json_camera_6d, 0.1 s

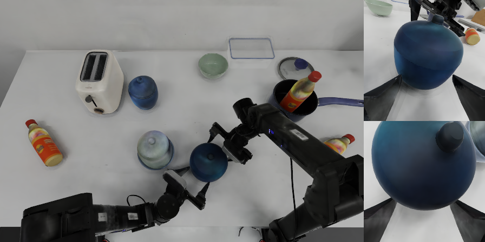R 134 108 732, -49 54 69, -72 -69 3, 88. L 52 194 695, 67 -43 60, 74 46 -50, 88. Camera 758, -1 -44 -90
{"right": {"position": [0.134, 0.108, 0.732], "rotation": [-0.492, 0.484, -0.724, -0.723, -0.690, 0.030], "gripper": 0.088}, "left": {"position": [0.052, 0.194, 0.695], "rotation": [0.065, -0.778, -0.625, 0.737, 0.460, -0.496], "gripper": 0.088}}

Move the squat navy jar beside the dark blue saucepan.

{"right": {"position": [0.124, 0.108, 0.706], "rotation": [-0.462, 0.441, -0.769, -0.714, -0.700, 0.028], "gripper": 0.088}, "left": {"position": [0.057, 0.176, 0.671], "rotation": [0.020, -0.766, -0.643, 0.736, 0.446, -0.509], "gripper": 0.088}}
